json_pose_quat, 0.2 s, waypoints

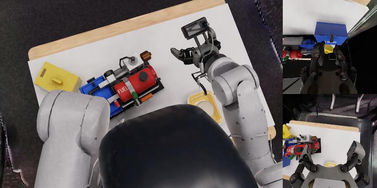R 451 -228 255, 79 16 -60, 17 -98 -4, 121. L 199 186 138, 40 8 -91, -24 97 -2, 28. Camera 140 21 1270, 19 -6 -98, -29 -96 0
{"right": {"position": [0.451, -0.228, 0.255], "rotation": [0.054, -0.891, -0.069, -0.445], "gripper": 0.121}, "left": {"position": [0.199, 0.186, 0.138], "rotation": [0.210, -0.120, 0.970, 0.015], "gripper": 0.028}}

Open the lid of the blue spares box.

{"left": {"position": [0.189, 0.193, 0.134], "rotation": [0.215, -0.062, 0.974, 0.014]}}
